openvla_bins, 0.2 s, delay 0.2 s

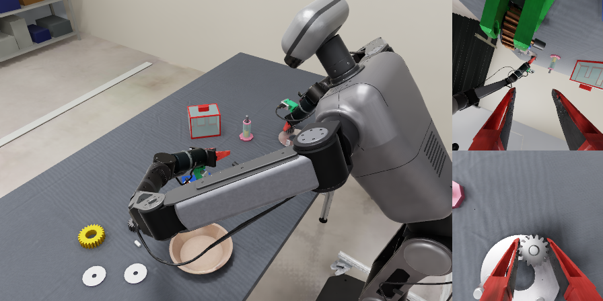R 270 -100 1528, -32 45 83, 75 -42 51, 42. L -23 4 1183, 67 -17 72, -74 -14 65, 55. Camera 906, 0 -78 -63

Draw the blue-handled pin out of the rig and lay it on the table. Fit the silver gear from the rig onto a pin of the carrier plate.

126 128 128 128 128 128 0 128 128 128 128 128 128 157
